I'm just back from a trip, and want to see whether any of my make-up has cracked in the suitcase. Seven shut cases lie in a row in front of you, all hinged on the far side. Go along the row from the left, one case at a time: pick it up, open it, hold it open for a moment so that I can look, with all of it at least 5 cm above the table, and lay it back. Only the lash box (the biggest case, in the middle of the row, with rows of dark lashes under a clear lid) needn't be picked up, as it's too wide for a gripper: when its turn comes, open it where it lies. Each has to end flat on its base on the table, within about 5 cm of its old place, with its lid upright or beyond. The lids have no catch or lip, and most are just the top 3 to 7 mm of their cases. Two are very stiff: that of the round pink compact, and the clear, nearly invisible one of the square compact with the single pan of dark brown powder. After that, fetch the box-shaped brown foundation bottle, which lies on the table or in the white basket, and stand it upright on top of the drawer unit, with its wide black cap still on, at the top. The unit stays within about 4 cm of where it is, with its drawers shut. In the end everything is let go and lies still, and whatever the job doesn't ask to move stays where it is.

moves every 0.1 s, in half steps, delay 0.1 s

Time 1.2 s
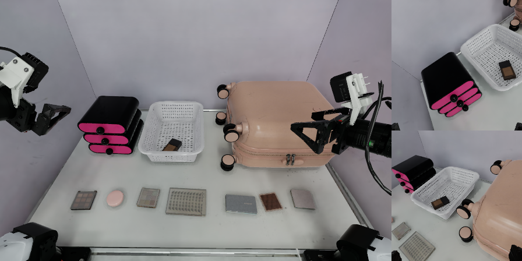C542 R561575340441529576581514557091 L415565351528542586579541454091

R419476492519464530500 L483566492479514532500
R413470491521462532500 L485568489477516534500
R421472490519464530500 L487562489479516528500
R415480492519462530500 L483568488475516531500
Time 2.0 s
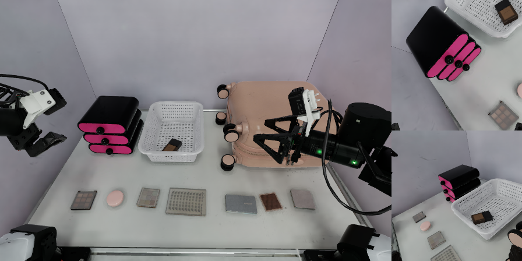C542 R538583342417513555556522580091 L408584350518567572561550438091

R424468481521462530500 L484568485474520521500
R422470480523460532500 L482572484472522519500
R419466478525460534500 L482576484470526517500
R425466475525462532500 L482572484471524513500
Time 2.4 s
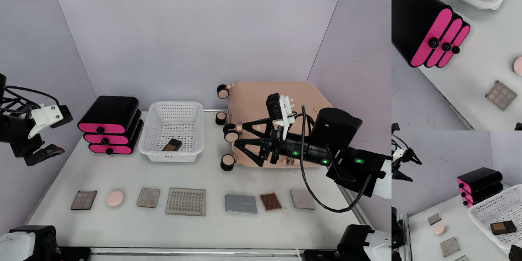C542 R526587343409504541541523588091 L404595350514578561551547428091

R423472475523460530500 L480578484469526511500
R423468474525458530500 L486580481469530507500
R429466473525462530500 L490572483470530505500
R425468471525460530500 L492580483470532501500
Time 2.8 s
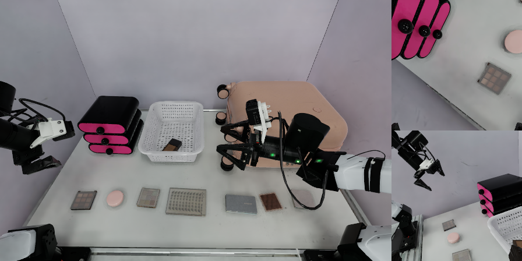C542 R513592343403497525524522595091 L399607349512588546542538417091

R423452472529458533500 L494580484470536497500
R427440475529462533500 L496574484473532495500
R425446475529460533500 L499576486473536493500
R425454471529460531500 L503578488477538488500
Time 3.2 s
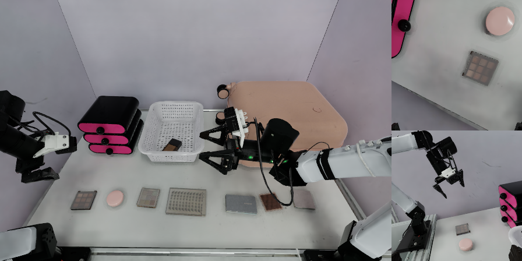C542 R501597343401490508506518598091 L395620347516594529531523408091

R433454473527462527500 L503568492481534488500
R441462472524466524500 L504572496482536484500
R453462473522470522500 L508572497484538481500
R463458476520476520500 L510562497486534481500
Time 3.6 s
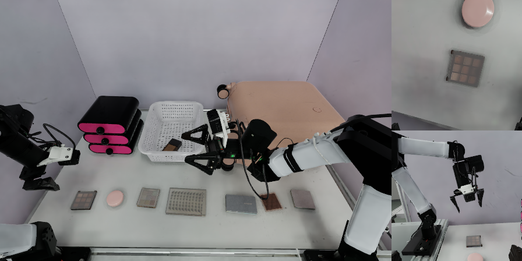C542 R490598342402482491489510599091 L394632346522597513517510402091

R478464478514484515500 L512560497488530481500
R490466479509490511500 L514550499494526482500
R496464480509492509500 L514546497496522484500
R494466482507494509500 L514540495496518484500
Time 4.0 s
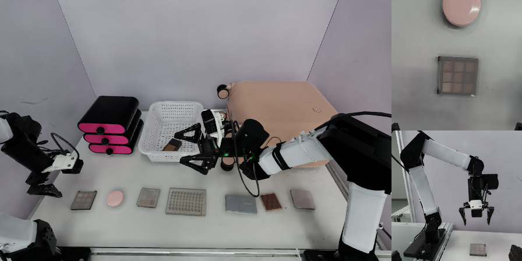C542 R487597341403479485483506598091 L394641346528596503506502400091

R494466484507494509500 L514526497497514486500
R495466486505496510500 L512520497499508488500
R495470488505496508500 L514518495499504490500
R497482492 L513518493497502490500
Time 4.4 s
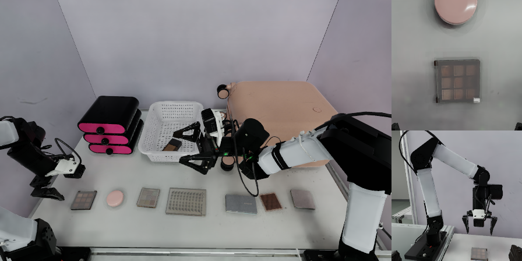C542 R487595340404477483481504598091 L394647346531595500498501400091

R500490498 L513518493497502490500
R502494500 L513516493497500490500
L515518490497500490500
L515512490497500490500
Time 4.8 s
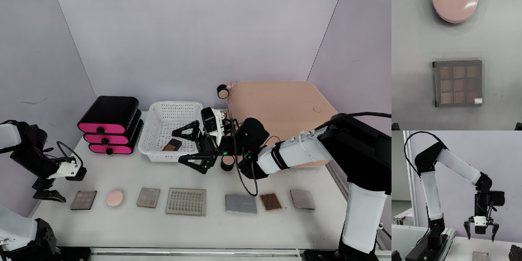C542 R486594339405476481480502598091 L394651346531595501497501400091

L513506493497500490500
L513502493497500490500
L513498491495500490500
L515498488495500488500
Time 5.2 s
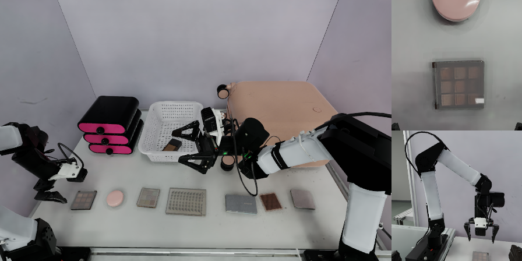C542 R486594339405476481480502598091 L394652347530595501497502400091

L515498488495500488500
L513498489495500490500
L511498487495500492500
L509498487493500495500
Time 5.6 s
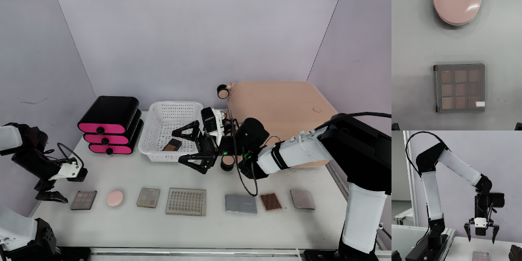C542 R486594339405476481480502598091 L394652347533594502497502400091

L505498489
L503500494
hold
hold
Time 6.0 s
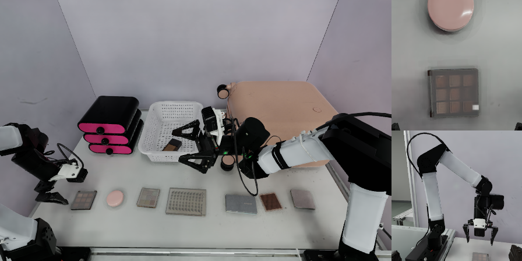C542 R486593339405475481480502598091 L396652345535593499497500400091

R498504502
R498504502
L496516502
L496532504502498502500
L494554505
L491566509504496504500
L488550517506496503500
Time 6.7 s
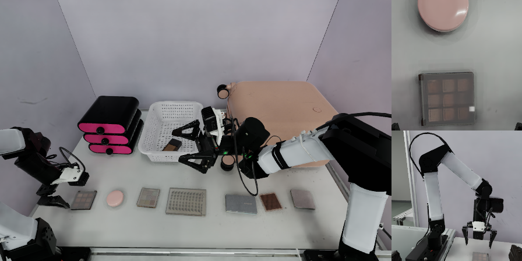C542 R486593339405475481480502598091 L396657343537593496498496400091

L486546523511494505500
L486540525511494505500
L490542519509496505500
L492538517508496503500
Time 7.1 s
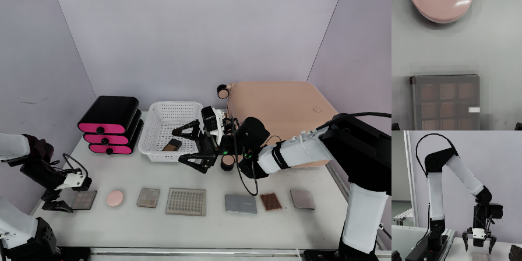C542 R486593339405475481480502598091 L396664343537593496499496400091

L492532517509496505500
L492526517509496505500
L492524517508496503500
L491518515506496503500
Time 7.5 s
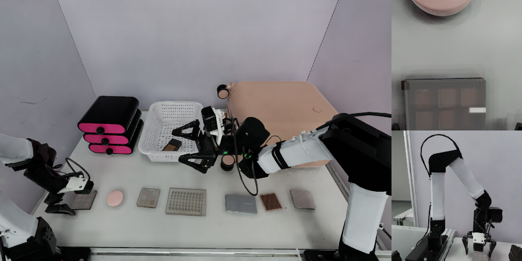C542 R486593339405475481480502598091 L396668344536593497499497400091

L493518513506496503500
L493518513506496503500
L495518511504496504500
L495514511
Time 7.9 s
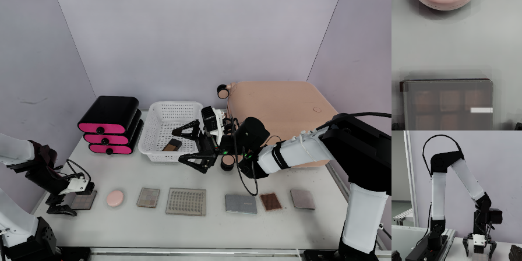C542 R486593339405475481480502598091 L395670345536593498499499400091

L493514507
L492514505
L492514503
L492514503
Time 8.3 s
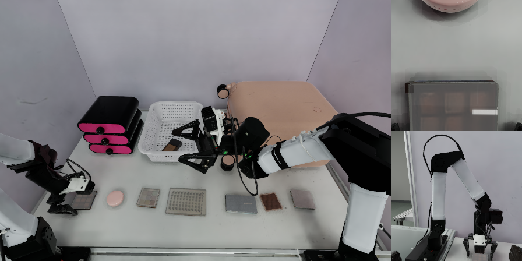C542 R486593339405475481480502598091 L396670345537593500499500400091

L492512499
L492512499
L492512499
L492512499
L492512499
L492512499
L492512499
L492512499
L492510501499498506464
L492506501499498506464
L492506501499498506477
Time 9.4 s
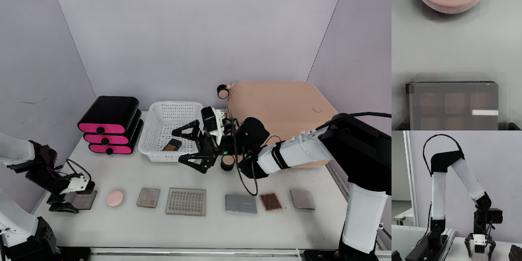C542 R486593339405476481480502598091 L396670345538593500500500400073

L490502499499498506490
L490500499499498506490
L490498499499498506490
L490482503501498506490
L490468505503498506490
L499438514507492507490
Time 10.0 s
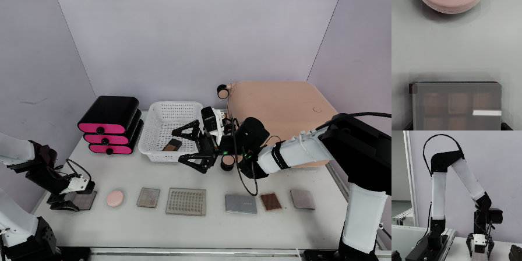C542 R486593339405476481480502598091 L396670345538593500500500400066

L509408525515486507490
L527384546528478501490
L544376560536470496490
L562384562539466486490
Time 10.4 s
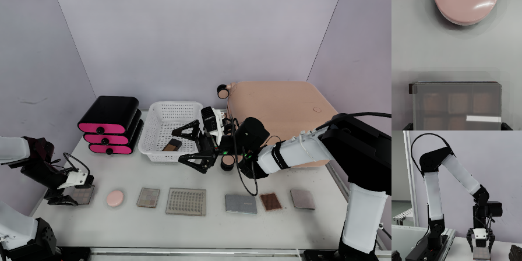C542 R486593339405476481480502598091 L397660348534594508506507400066

L575394563540464476490
L583400562541466468490
L587404562542468462490
L592406555542472456490
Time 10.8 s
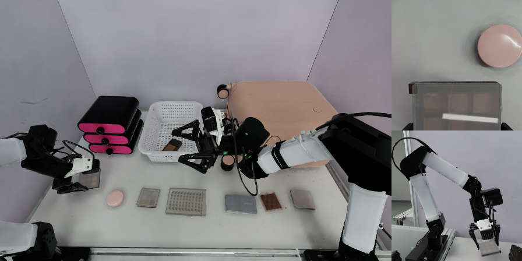C542 R486593339405476481480502598091 L407647354537588528520522405066

L594404551539476450490
L597398547539482444490
L599392542538486442490
L602388532536492438490
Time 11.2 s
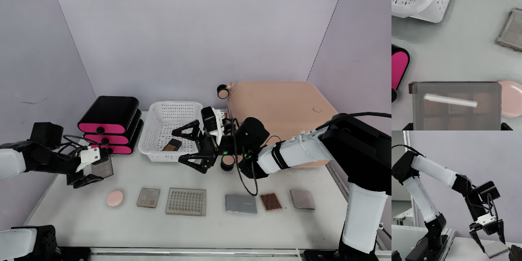C542 R486593339405476481480502598091 L418640358547578542533529410066

L603382524536496436490
L602376512532502435490
L601374504529506433490
L600370492527510433490
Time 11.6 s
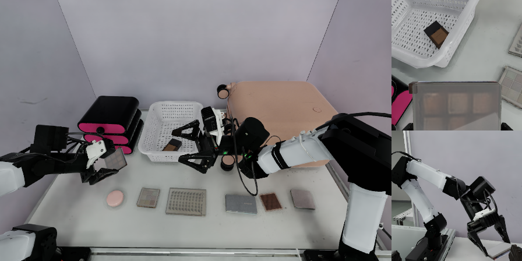C542 R486593339405476481480502598091 L433630358564557551544527414066

L597370484525514431490
L594360475522518434490
L589350469519520432490
L562370478521516448490
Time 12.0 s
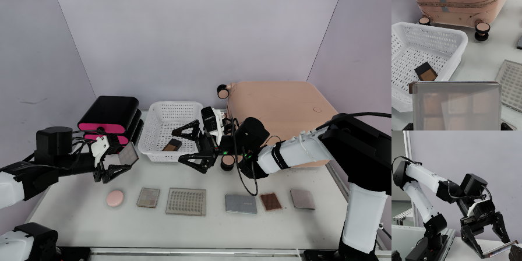C542 R486593339405476481480502598091 L447620354579537548545518412066

L559370470519518448490
L559370462515520448490
L573364446513528444490
L578360436512532441490
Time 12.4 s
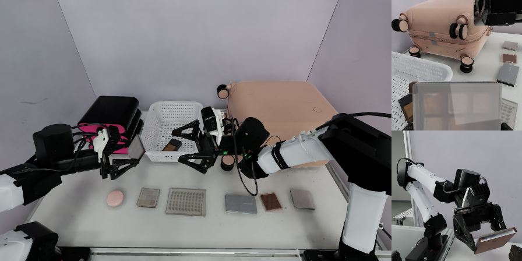C542 R486593339405476481480502598091 L457609350589521541540509409066

L577370442510530443490
L577386446507526445490
L551406465510516457490
L542424482512508463490
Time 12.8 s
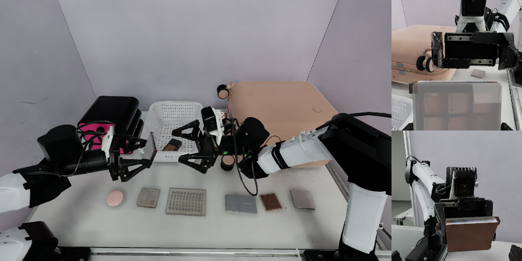C542 R486593339405476481480502598091 L470600340597505524524498403066

L538434496515500468490
L540450502515498472490
L538460500516496476490
L519448504518494476490
